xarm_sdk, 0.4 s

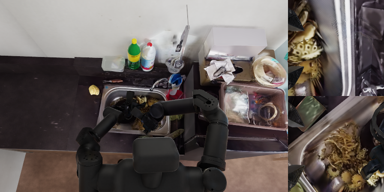R 302 -23 110, 12 -11 -99, 79 -60 16, 75. L 527 61 -50, 53 -43 -73, -34 -90 27, 71. Camera 34 34 1329, 37 0 -93, 3 -100 1
right.set_servo_cartesian([301.5, -22.5, 110.4, 170.5, 0.9, 52.6])
right.set_gripper_position(622)
left.set_servo_cartesian([526.6, 60.6, -50.3, 159.6, -38.5, -7.9])
left.set_gripper_position(585)

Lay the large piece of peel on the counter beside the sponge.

right.set_servo_cartesian([301.5, -22.6, 110.2, 170.5, 0.9, 52.6])
right.set_gripper_position(629)
left.set_servo_cartesian([536.3, 28.0, -84.2, 168.4, -39.5, 0.5])
left.set_gripper_position(582)
